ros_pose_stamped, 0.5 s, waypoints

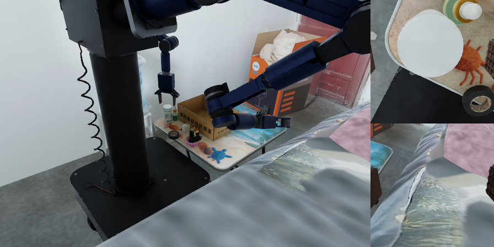R 332 -438 311, 93 2 -37, 14 -94 30, 75. L 332 231 114, 0 0 -100, 50 -87 0, 75. Camera -423 -823 786, 55 65 -53, 76 -65 0
right_pose: {position: {x: 0.3318, y: -0.4378, z: 0.3105}, orientation: {x: 0.816, y: 0.144, z: 0.553, w: 0.083}}
right_gripper: {position: 0.0753}
left_pose: {position: {x: 0.3322, y: 0.2307, z: 0.1139}, orientation: {x: 0.966, y: 0.260, z: -0.002, w: 0.001}}
left_gripper: {position: 0.0754}

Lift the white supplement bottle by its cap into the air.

right_pose: {position: {x: 0.3331, y: -0.4395, z: 0.3119}, orientation: {x: 0.816, y: 0.144, z: 0.554, w: 0.084}}
left_pose: {position: {x: 0.3318, y: 0.2302, z: 0.0949}, orientation: {x: 0.966, y: 0.259, z: -0.004, w: -0.002}}
left_gripper: {position: 0.0414}
